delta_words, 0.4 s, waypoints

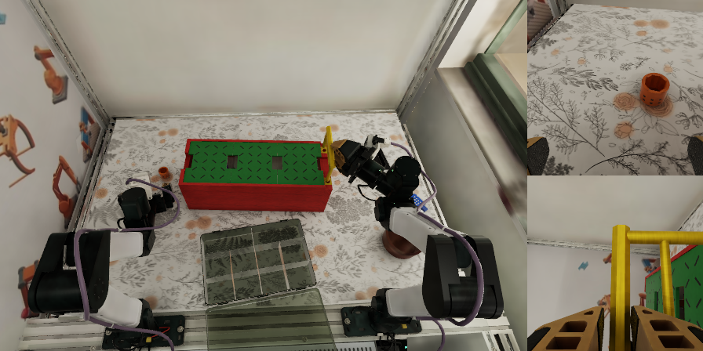R 191 626 494, -75 -6 66, 0 100 9, 18. L -347 814 472, -23 43 87, 97 1 25, 93. Camera 879, 1 84 54, 100 -1 0

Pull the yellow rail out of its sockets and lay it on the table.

R right 3 up 10 near 3 tipaway 2 cw 1 open 1 L tipaway 0
